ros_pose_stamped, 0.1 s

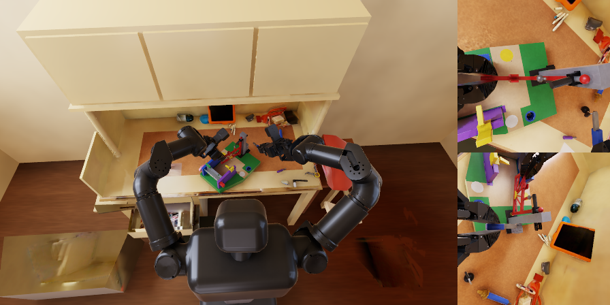R 560 -157 190, 56 41 -72, 58 -81 -1, 11. L 563 47 111, 24 -38 -89, -85 -53 0, 7. Camera -165 36 1249, 55 -2 -83, -5 -100 -1
right_pose: {position: {x: 0.5601, y: -0.1571, z: 0.1904}, orientation: {x: -0.883, y: -0.282, z: -0.357, w: 0.117}}
right_gripper: {position: 0.0108}
left_pose: {position: {x: 0.5627, y: 0.0471, z: 0.1108}, orientation: {x: 0.852, y: -0.470, z: 0.203, w: 0.114}}
left_gripper: {position: 0.0071}

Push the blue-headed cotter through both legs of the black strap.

right_pose: {position: {x: 0.5870, y: -0.1472, z: 0.1940}, orientation: {x: -0.858, y: -0.346, z: -0.352, w: 0.142}}
right_gripper: {position: 0.0000}
left_pose: {position: {x: 0.5628, y: 0.0471, z: 0.1109}, orientation: {x: 0.852, y: -0.470, z: 0.203, w: 0.113}}
left_gripper: {position: 0.0000}
